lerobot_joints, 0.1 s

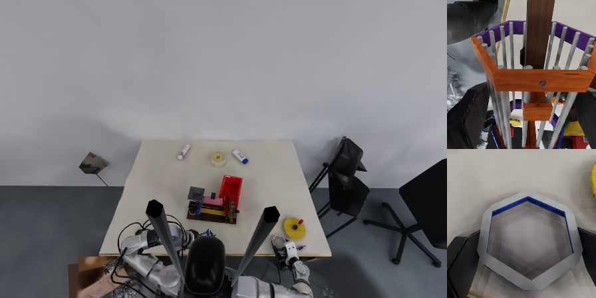R joints 4 -80 45 26 85 -39 37, 216 -338 15, 80 32 -51, 36 -93 -1, 72. L joints -93 83 -67 -45 71 -63 -7, 177 77 109, 15 -41 -90, 93 36 -1, 67. Camera -49 -47 1061, 65 3 -76, 6 -100 1
{"right_j1.pos": 3.7, "right_j2.pos": -79.9, "right_j3.pos": 45.3, "right_j4.pos": 25.7, "right_j5.pos": 85.5, "right_j6.pos": -38.8, "right_j7.pos": 37.0, "right_grip.pos": 88, "left_j1.pos": -92.8, "left_j2.pos": 83.2, "left_j3.pos": -66.7, "left_j4.pos": -45.4, "left_j5.pos": 71.3, "left_j6.pos": -63.0, "left_j7.pos": -6.6, "left_grip.pos": 82}

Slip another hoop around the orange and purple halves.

{"right_j1.pos": 4.8, "right_j2.pos": -82.4, "right_j3.pos": 44.0, "right_j4.pos": 23.0, "right_j5.pos": 87.3, "right_j6.pos": -39.7, "right_j7.pos": 36.2, "right_grip.pos": 38, "left_j1.pos": -92.8, "left_j2.pos": 83.2, "left_j3.pos": -66.7, "left_j4.pos": -45.4, "left_j5.pos": 71.3, "left_j6.pos": -63.0, "left_j7.pos": -6.6, "left_grip.pos": 33}
